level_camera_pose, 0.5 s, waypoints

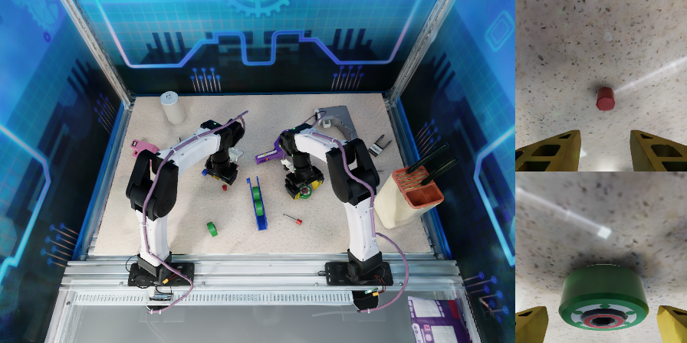R 156 927 443, 19 93 -32, 87 0 50, 70. L -132 881 470, -4 100 -6, 87 0 -49, 33. Camera 951, -1 87 49, 100 2 0
R539732361519593468587500550070 L467720368496600494587500451033

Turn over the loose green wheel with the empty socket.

R539733362518594470586500551072 L467720367496600494587500451033
